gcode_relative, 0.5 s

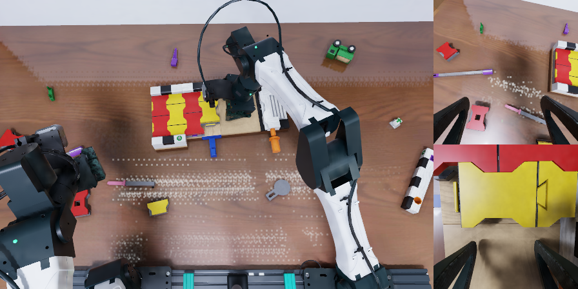R 444 17 44, -4 35 -93, 99 11 0, 63. L 245 339 212, 68 25 -69, 33 -94 -1, 80. Camera 54 30 794, 35 2 -93, 0 -100 -2

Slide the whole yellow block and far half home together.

T1 G91 G1 X-0.9 Y-1.6 Z19.9 A-0.2 B0.4 C0.0 S62.0
T2 G91 G1 X-4.1 Y-27.9 Z-5.5 A-4.0 B4.0 C-2.0 S80.0
